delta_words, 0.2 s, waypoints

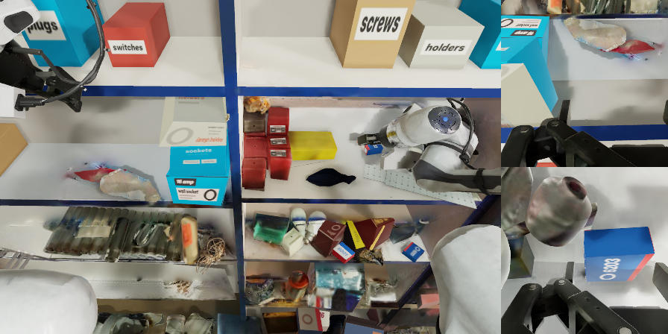R 412 653 796, -9 74 67, -99 -2 -10, 77. L -358 299 466, -1 88 47, -100 -2 2, 88. Camera 1035, 0 69 72, 100 0 0

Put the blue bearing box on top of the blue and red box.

R right 2 down 2 away 8 tipnear 1 tipright 1 open 1
